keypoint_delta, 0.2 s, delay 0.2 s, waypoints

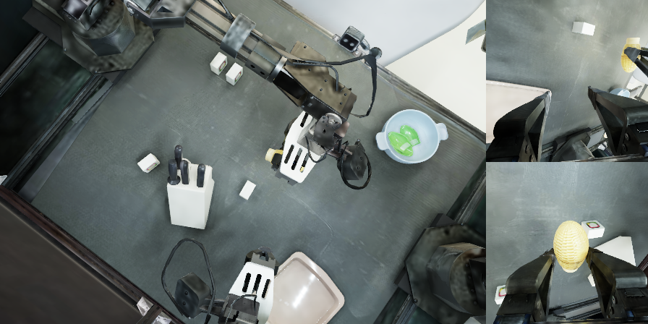R 76 657 106, -24 95 -19, -43 -28 -86, 34. L 36 621 -89, 16 86 49, 21 -51 83, 50. Camera 763, 0 99 15, 100 0 0

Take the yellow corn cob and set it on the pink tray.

R505491474483490446501480465 L463485547536479506550491500
